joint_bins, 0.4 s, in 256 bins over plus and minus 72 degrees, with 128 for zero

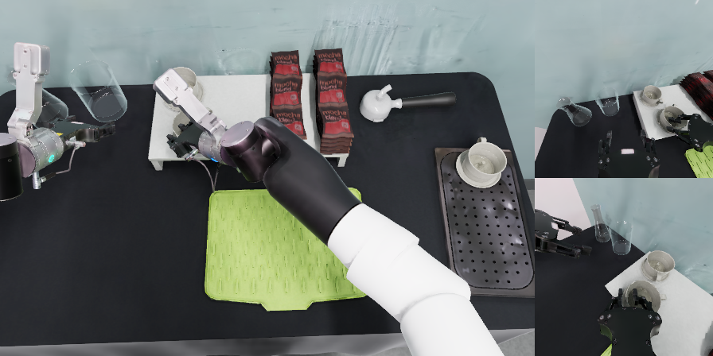R joints 65 -9 -71 -37 51 28 6, 606 208 114, 50 62 -60, 78 -63 -1, 25. L joints -43 60 42 -87 -78 43 13, 589 362 173, 73 -9 -68, -12 -99 0, 69. Camera 149 1 862, 43 3 -90, 3 -100 -2

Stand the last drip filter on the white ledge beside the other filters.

127 148 129 94 137 141 117 93 128 128 128 128 128 128 128 254
